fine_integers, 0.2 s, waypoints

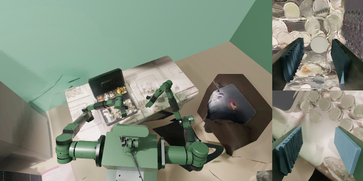R 463 -113 70, -2 34 -94, 87 -45 -18, 43. L 381 109 37, 1 0 -100, -92 -39 -1, 39. Camera -160 -31 1245, 54 2 -84, 6 -100 1
46305,-11283,7036,-24323,-14331,-2324,4337,38057,10887,3741,-26157,17278,-45,3851

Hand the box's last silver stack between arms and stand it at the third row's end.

46283,-11275,7017,-24299,-14309,-2320,4364,38053,10873,3441,-26109,17375,-25,3781
